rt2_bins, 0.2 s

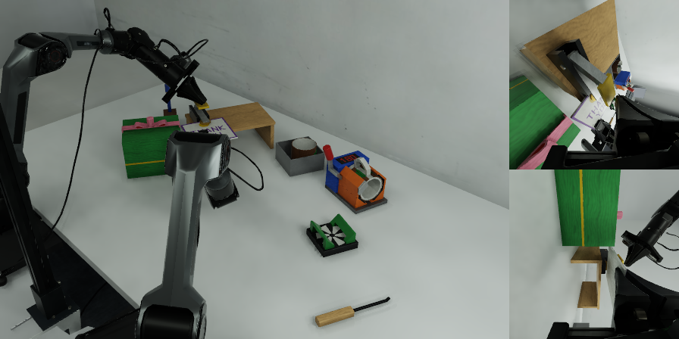R 403 117 110, 47 88 0, -1 0 100, 4. L 489 202 176, 41 -65 -64, 35 -54 77, 0. Camera -274 -748 738, 60 59 -54, 70 -71 -1

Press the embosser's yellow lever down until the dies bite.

0 129 131 128 128 128 127 255 128 128 128 128 128 128 255
